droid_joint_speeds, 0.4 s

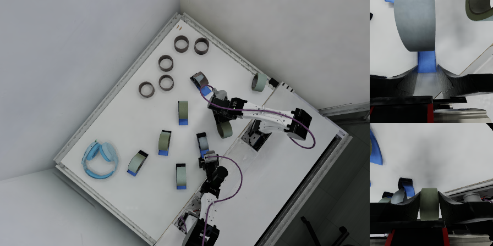R joints 18 77 52 -59 -1 53, 192 -205 100, 9 5 -99, -56 -82 -10, 48. L joints -81 92 27 23 -32 -26, 131 -9 25, 62 -53 -58, -65 -76 1, 54. Camera 292 -6 1184, 4 -6 -100, -78 -62 1

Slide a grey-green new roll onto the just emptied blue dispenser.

[0.26, 0.27, 0.05, 0.07, -0.17, 0.31, 0.67, 0.00, 0.00, 0.00, 0.00, 0.00, 0.00, 0.67]
